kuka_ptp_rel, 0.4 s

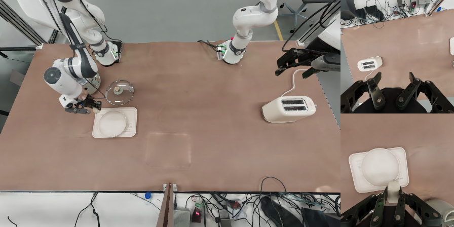R joints 24 5 -17 -136 1 142 12, 503 -467 138, 1 -3 -100, -6 -100 2, 33. L joints 5 -3 -15 -86 1 86 -1, 533 448 515, 3 1 -100, -13 -99 -1, 84. Camera 827 29 935, -34 -2 -94, 0 100 -2

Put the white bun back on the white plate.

R: PTP_REL {A1 -0.69, A2 7.63, A3 2.90, A4 6.80, A5 2.17, A6 0.74, A7 -2.32}
L: GRIP(84.3)
